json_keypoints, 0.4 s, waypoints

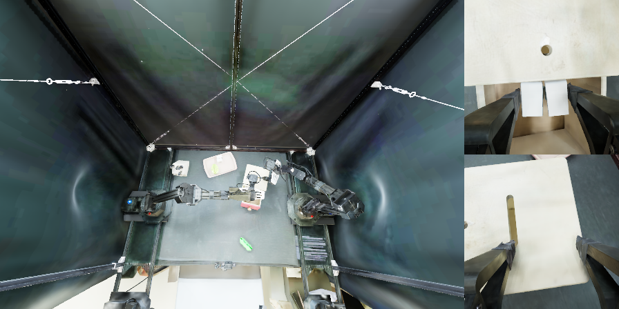R 203 -206 121, 22 66 -72, 95 -31 1, 60. L 85 -146 75, 35 -28 -89, -20 -95 22, 46. Camera -218 15 1241, 44 -2 -90, 2 -100 3
{"right": {"points": [175.9, -285.3, 207.5, 164.7, -193.9, 120.7, 240.5, -218.9, 121.4]}, "left": {"points": [42.9, -112.5, 182.7, 78.3, -177.8, 82.8, 91.3, -114.6, 68.0]}}

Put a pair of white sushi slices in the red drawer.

{"right": {"points": [171.9, -287.0, 198.0, 157.0, -198.9, 108.5, 233.4, -222.1, 108.6]}, "left": {"points": [48.7, -116.4, 183.3, 85.3, -180.3, 83.9, 97.7, -123.6, 69.9]}}
